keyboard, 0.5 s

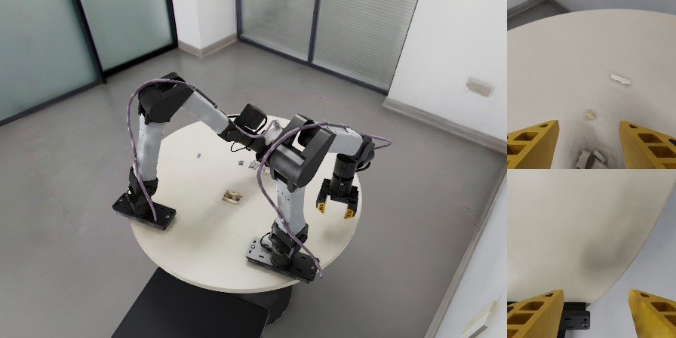R 239 798 635, -4 98 -18, 94 -2 -33, 56. L 91 812 897, 76 64 11, 12 3 -99, 53. Camera 877, 0 70 71, 100 0 0

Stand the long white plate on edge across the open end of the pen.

L> d43 f21 s10 k1 e12 l3 x1
